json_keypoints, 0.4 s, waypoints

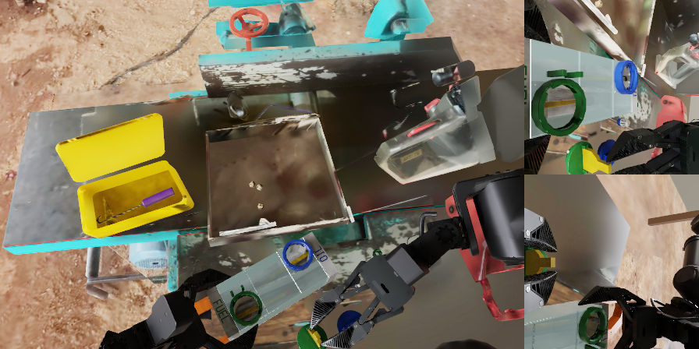R 198 -88 69, -8 87 -49, 100 9 0, 24. L 308 -15 30, 2 -86 -50, -100 -2 0, 89. Camera 173 34 757, 42 -23 -88, -48 -88 0
{"right": {"points": [207.6, -191.8, 128.1, 175.5, -89.9, 69.1, 219.8, -85.8, 68.9]}, "left": {"points": [305.9, 89.0, 90.3, 253.3, -15.8, 30.0, 362.4, -13.5, 29.7]}}

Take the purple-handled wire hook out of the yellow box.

{"right": {"points": [208.5, -191.7, 129.4, 172.8, -90.2, 70.3, 224.2, -85.3, 70.2]}, "left": {"points": [303.6, 99.6, 137.3, 249.0, 0.6, 67.3, 363.5, 3.7, 67.2]}}
